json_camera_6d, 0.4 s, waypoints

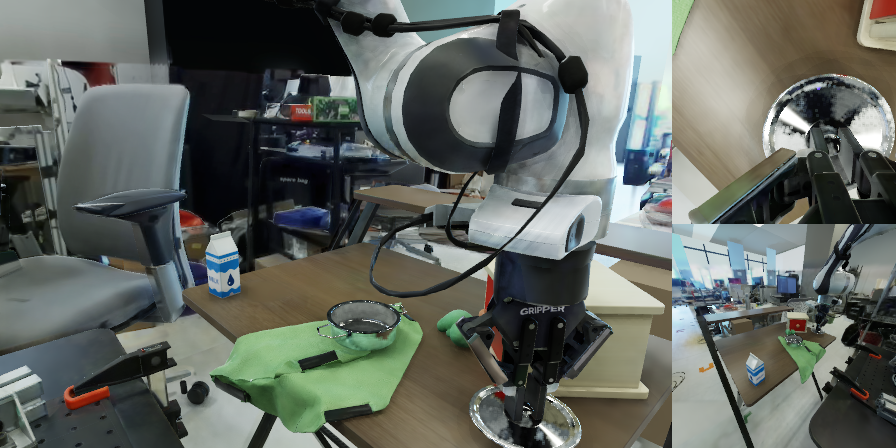R 176 167 413, 1 96 28, 100 -3 9, 17. Camera 309, 0 -97 -26
{"arm": {"position": [0.176, 0.167, 0.413], "rotation": [-0.092, -0.276, 0.957, 0.996, -0.034, 0.086], "gripper": 0.017}}

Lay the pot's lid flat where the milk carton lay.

{"arm": {"position": [0.195, 0.184, 0.417], "rotation": [-0.075, -0.259, 0.963, 0.997, -0.012, 0.074], "gripper": 0.000}}
